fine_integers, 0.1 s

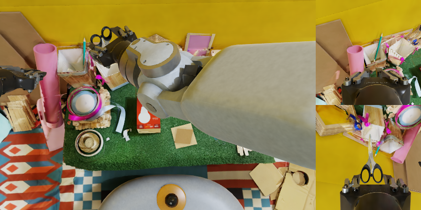R 607 166 285, 64 50 -58, -61 79 0, 58. L 541 333 230, 48 -9 -87, -28 -96 -5, 16. Camera 308 41 776, 25 -1 -97, -3 -100 0
60666,16645,28531,-7161,20946,3764,5770,54099,33323,22973,29832,-4441,7962,1562

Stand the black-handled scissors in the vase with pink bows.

60981,17379,28026,-7305,20868,3737,1699,54105,33333,22981,29833,-4442,7964,1624
